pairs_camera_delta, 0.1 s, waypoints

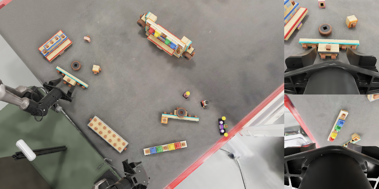R 2 341 1249, 49 -16 86, -49 -87 11, 71. L -390 -52 1457, 37 -56 74, 87 49 -7, 77. Camera 1498, 0 -14 -99

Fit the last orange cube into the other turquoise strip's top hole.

R: position x=+0 y=-1 z=+0 rotation rx=-0.1 ry=+0.0 rz=-0.3 grip=+1 | L: position x=+40 y=+1 z=-28 rotation rx=-2.1 ry=-1.0 rz=-4.5 grip=+1
